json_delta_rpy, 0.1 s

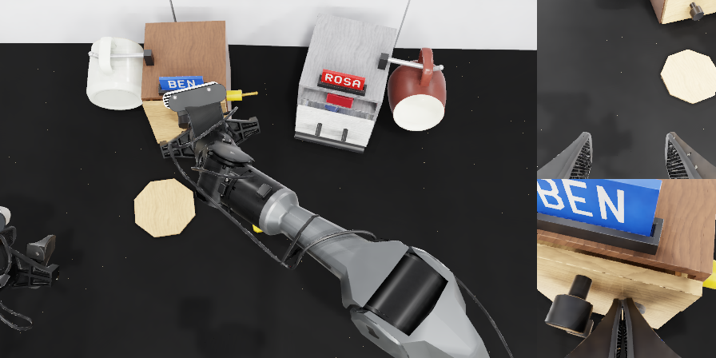R 460 78 110, 73 20 -65, 27 -96 1, 0. L 248 292 184, 64 -13 -76, -22 -98 -1, 49. Camera 22 -14 884, 40 -1 -92, -2 -100 0

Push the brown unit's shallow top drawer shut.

{"right": {"position": {"x": -0.2, "y": -0.4, "z": -0.2}}, "left": {"grip": 0.48}}
